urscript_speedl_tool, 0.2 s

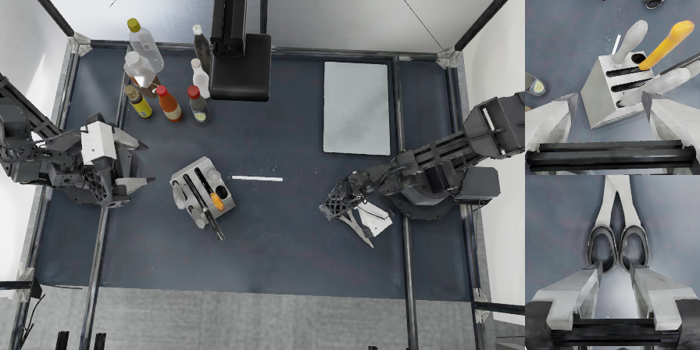R 218 997 193, 1 100 0, -78 1 -62, 27. L -232 680 206, 69 69 22, 27 5 -96, 61. Camera 1037, 0 96 26, 100 0 0

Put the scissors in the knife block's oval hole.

speedl(in_tool([0.000, -0.001, 0.023, 0.00, 0.00, -0.01]), a=5) # right
rq_move(148) # right
speedl(in_tool([0.000, 0.000, 0.000, 0.00, 0.00, 0.00]), a=5) # left
rq_move(1) # left
